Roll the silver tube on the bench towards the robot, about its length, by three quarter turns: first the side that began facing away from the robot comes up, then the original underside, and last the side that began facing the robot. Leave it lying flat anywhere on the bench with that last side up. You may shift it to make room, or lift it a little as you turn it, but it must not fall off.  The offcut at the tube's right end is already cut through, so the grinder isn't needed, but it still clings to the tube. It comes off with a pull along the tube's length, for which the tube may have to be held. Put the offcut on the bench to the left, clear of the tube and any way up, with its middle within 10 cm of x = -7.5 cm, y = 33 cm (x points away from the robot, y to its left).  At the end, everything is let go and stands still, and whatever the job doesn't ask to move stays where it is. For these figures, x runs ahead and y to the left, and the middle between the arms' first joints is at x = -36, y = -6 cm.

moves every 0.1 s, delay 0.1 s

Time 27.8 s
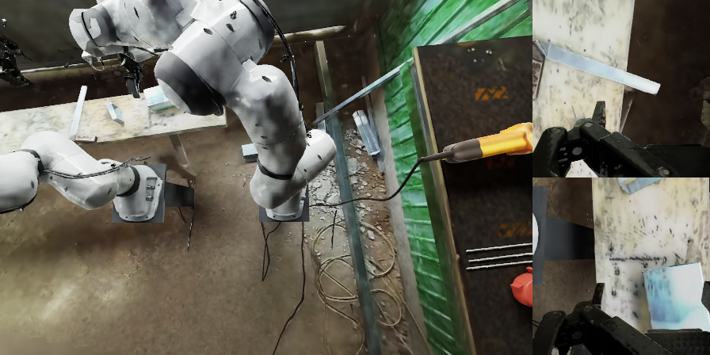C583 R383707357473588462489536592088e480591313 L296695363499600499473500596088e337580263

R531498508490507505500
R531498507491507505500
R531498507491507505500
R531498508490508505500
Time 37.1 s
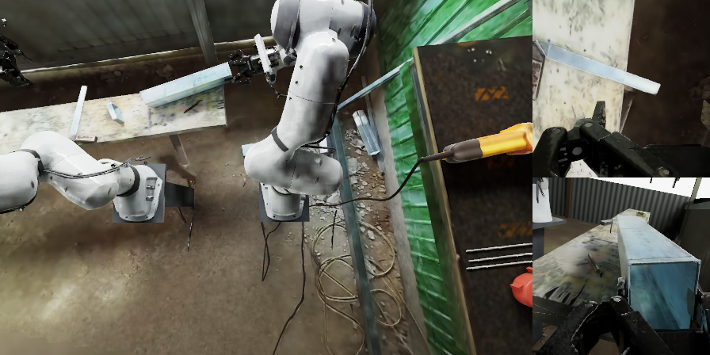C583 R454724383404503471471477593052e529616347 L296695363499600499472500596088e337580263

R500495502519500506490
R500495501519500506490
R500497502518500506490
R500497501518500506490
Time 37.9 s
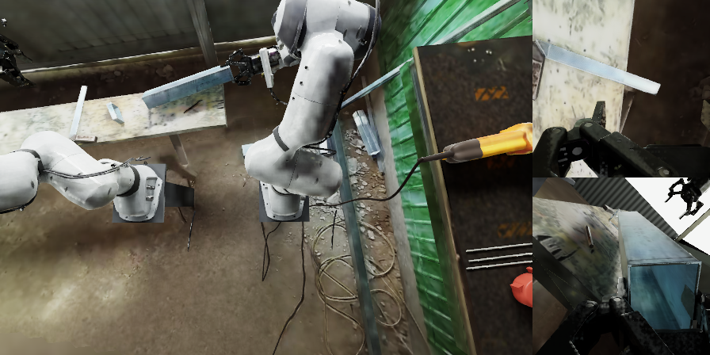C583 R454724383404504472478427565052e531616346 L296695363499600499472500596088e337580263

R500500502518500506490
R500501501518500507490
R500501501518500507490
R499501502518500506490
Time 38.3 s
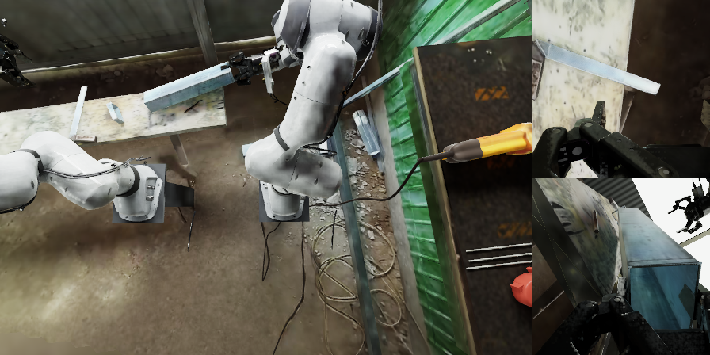C583 R454725383404504472485410542052e533617346 L296695363499600499472500596088e337580263

R499501502519500506490
R499502502519499506490
R500504500518499506490
R500505501515500505490
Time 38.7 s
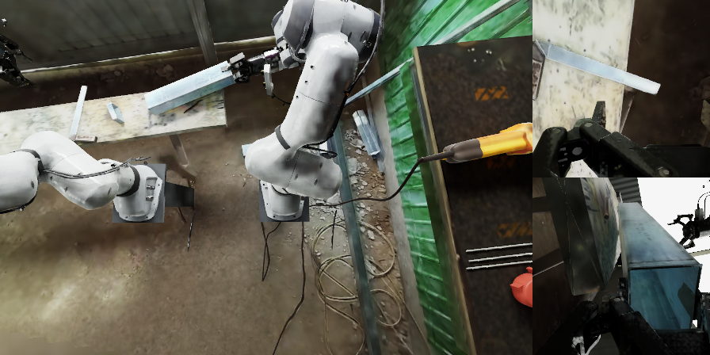C583 R454726383404503472492401514052e534618346 L296695363499600499472500596088e337580263

R500505500513500504490
R500503500508500502490
hold
hold
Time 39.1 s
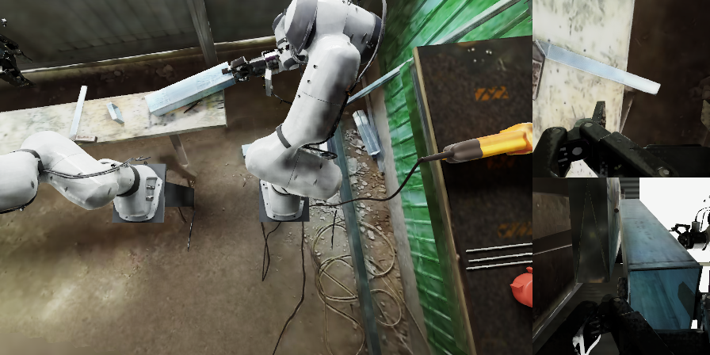C583 R454728383404502473498400500052e536620347 L296695363499600499472500596088e337580263

hold
hold
R500498500506499501490
R500497500511499502490
R500495500514499504490
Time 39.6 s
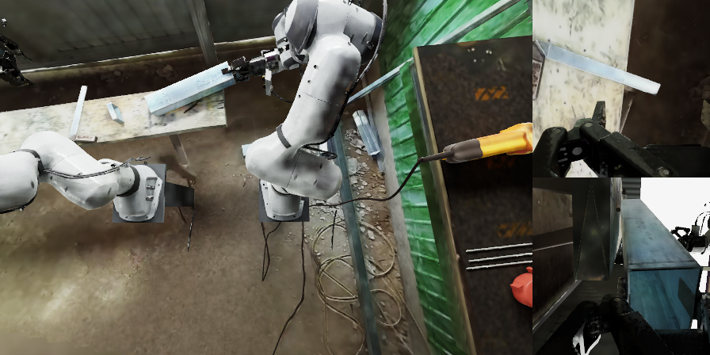C583 R454727383404503472499400494052e536620347 L296695363499600499472500596088e337580263

R500495500517500505490
R501496500517500505490
R501496500517500504490
R500496501518500504490
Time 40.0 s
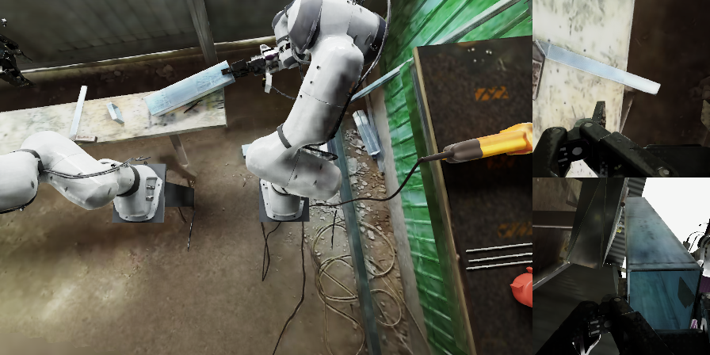C583 R454725383404502472507405470052e537619346 L296695363499600499472500596088e337580263

R500497501518501504490
R496499499517501505490
R493501499517501505490
R488502498518501505490
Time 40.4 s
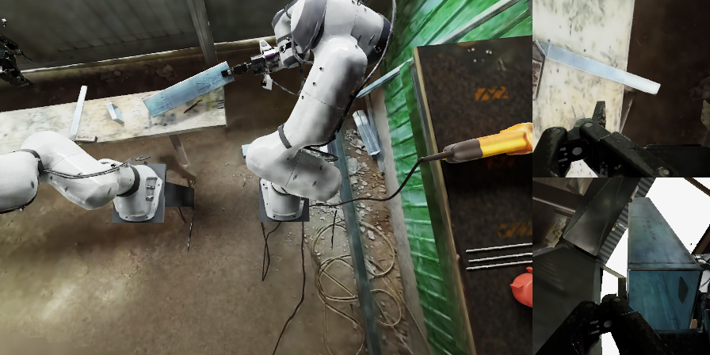C583 R453723382404502472514417446052e539617345 L296695363499600499472500596088e337580263

R486502497518501505490
R486503496517501505490
R487503497517501505490
R488504497517502505490
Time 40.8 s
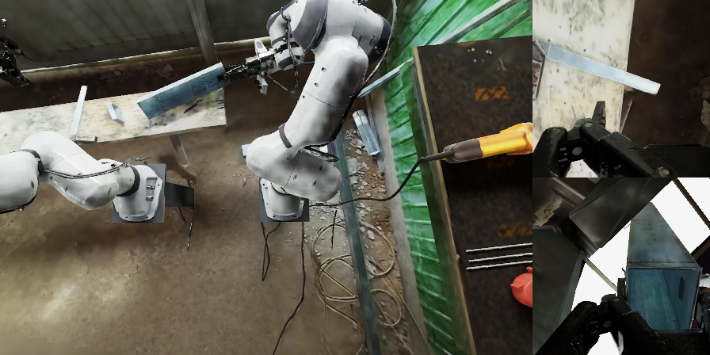C583 R448723380404501471521436426053e539618345 L296695363499600499472500596088e337580263

R488504497517502505490
R488504497517501505490
R489503499517501505490
R491502499517501505490
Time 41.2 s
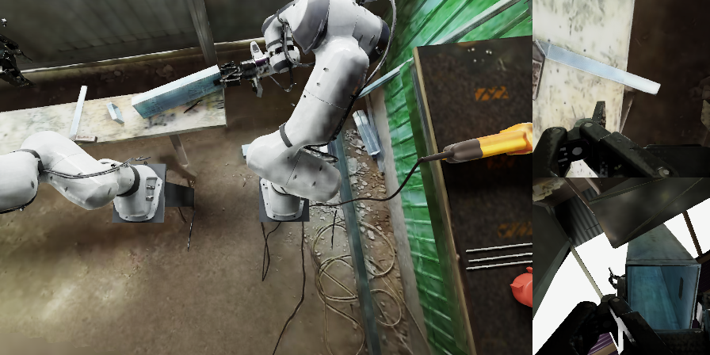C583 R443724377404502472525459412053e539619346 L296695363499600499472500596088e337580263

R493502499515502506490
R496501500509502504490
R496502501508501504490
R496503502512501505490
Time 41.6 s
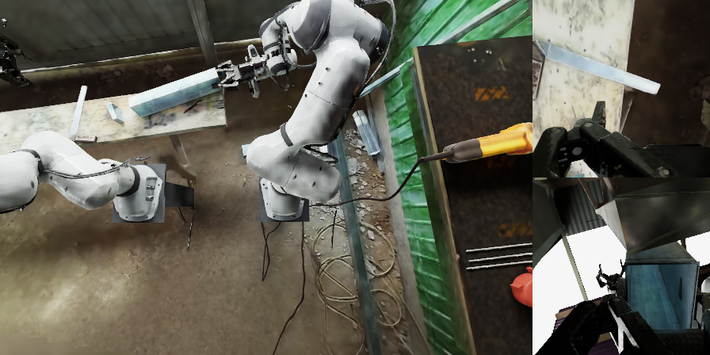C583 R441726376404501473527479406053e540621346 L296695363499600499472500596088e337580263

R496503502510501504490e512511501
R498503501508501504490e516512500
R500501502508501504490
R500500502505501503535
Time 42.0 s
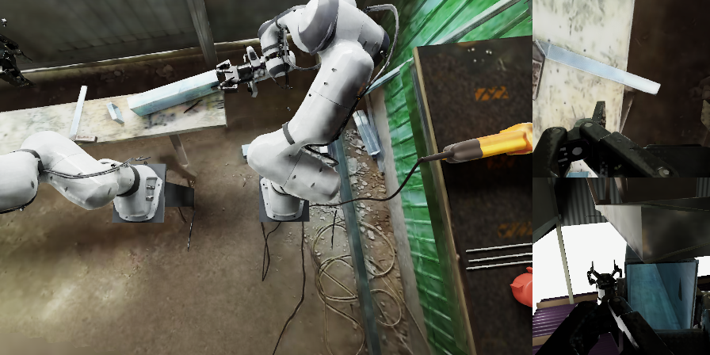C583 R440728376404501473527496404053e543624346 L296695363499600499472500596088e337580263

R499500502502500501535
R498500502501500500535e511507498
R499500501500500500530e511507498
R501500500499501501521
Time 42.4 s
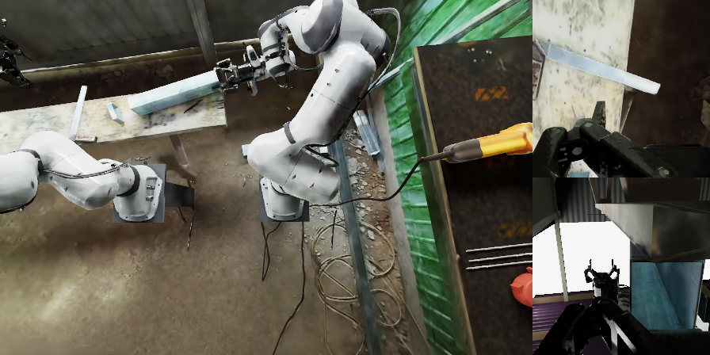C583 R440728376404501473527500404066e545625346 L296695363499600499472500596088e337580263

R502501499499501501513
R499500498499500501505
hold
hold
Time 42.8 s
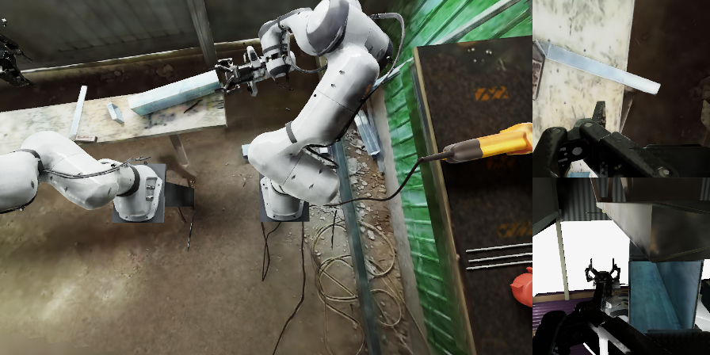C583 R440728376404501473527501404088e547626346 L296695363499600499472500596088e337580263

hold
R506496502
R511492504
R527479508
R540469509e525479478
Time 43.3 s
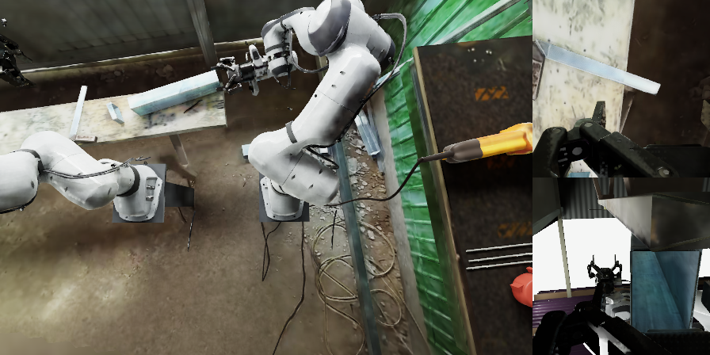C583 R443725378403499474526500403088e549625344 L296695363499600499472500596088e337580263

R538471508e526482477
R528479505
R508493499
R497499498
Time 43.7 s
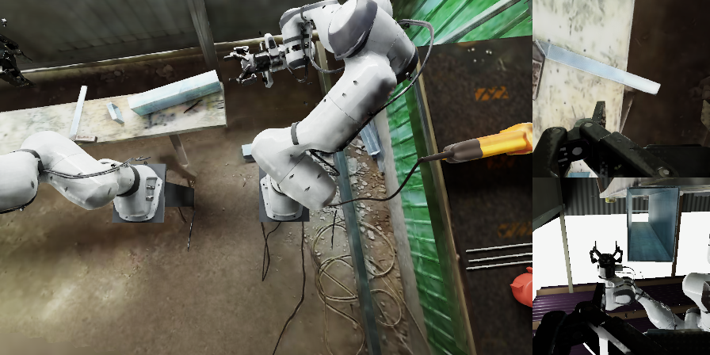C583 R457715381403499474526500403088e557619337 L296695363499600499472500596088e337580263

R497501499
hold
hold
hold
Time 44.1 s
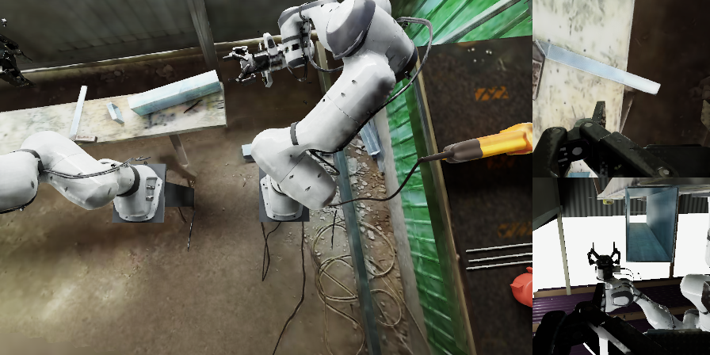C583 R456715381404500473527500404088e556618337 L296695363499600499472500596088e337580263

hold
hold
hold
hold
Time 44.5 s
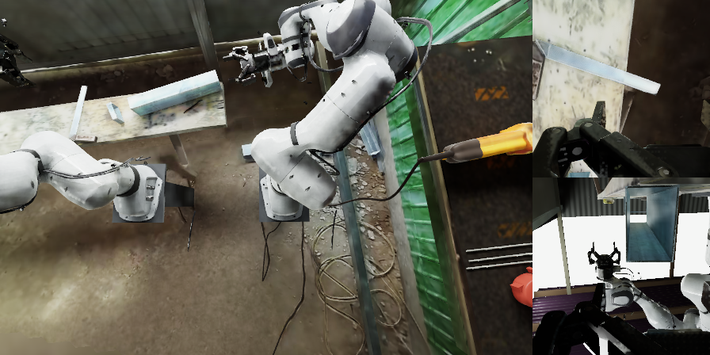C583 R456715381404500474526500404088e556619337 L296695363499600499472500596088e337580263

hold
hold
hold
hold
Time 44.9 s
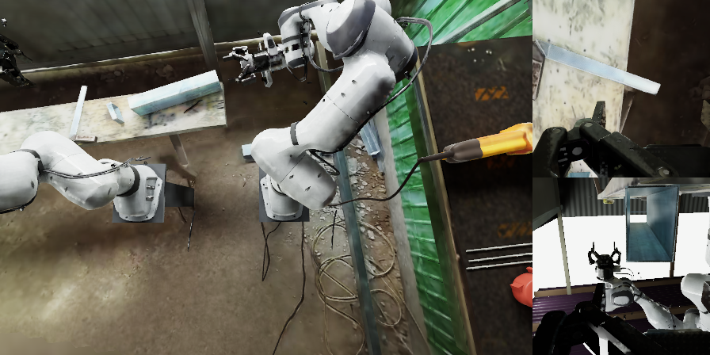C583 R456715381404500474526500404088e556619337 L296695363499600499472500596088e337580263

hold
hold
hold
hold
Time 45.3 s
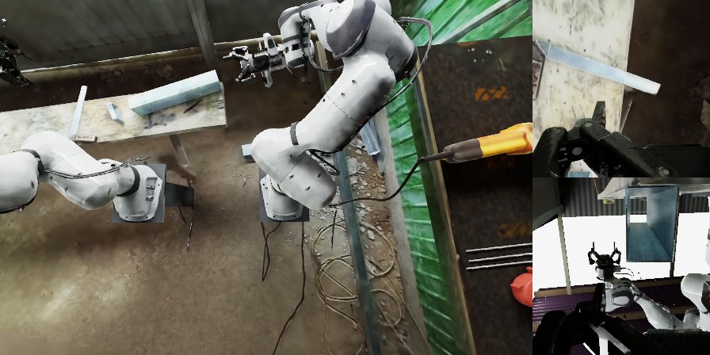C583 R456715381404500474526500404088e556619337 L296695363499600499472500596088e337580263

done
